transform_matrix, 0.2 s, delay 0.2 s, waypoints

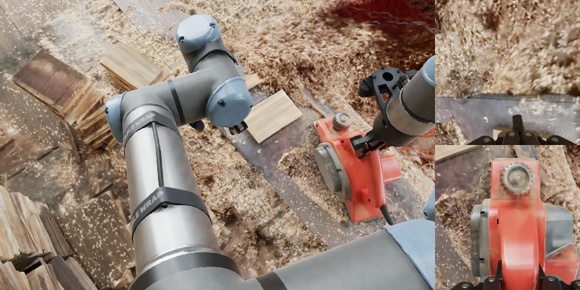R 415 -58 142, -1 0 -100, 18 -98 0, 33. L 523 215 64, -17 -23 -96, 85 46 -25, 0. Camera 194 281 811, 37 -3 -93, -9 -100 0
right matrix: 0.984 0.178 -0.011 0.415 0.178 -0.984 -0.004 -0.058 -0.011 0.002 -1.000 0.142; gripper: 0.033
left matrix: -0.496 0.852 -0.165 0.523 0.860 0.457 -0.226 0.215 -0.117 -0.255 -0.960 0.064; gripper: 0.000

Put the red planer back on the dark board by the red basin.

right matrix: 0.983 0.183 -0.002 0.417 0.183 -0.983 0.002 -0.058 -0.001 -0.002 -1.000 0.135; gripper: 0.000
left matrix: -0.480 0.871 -0.108 0.518 0.876 0.469 -0.108 0.192 -0.043 -0.147 -0.988 0.059
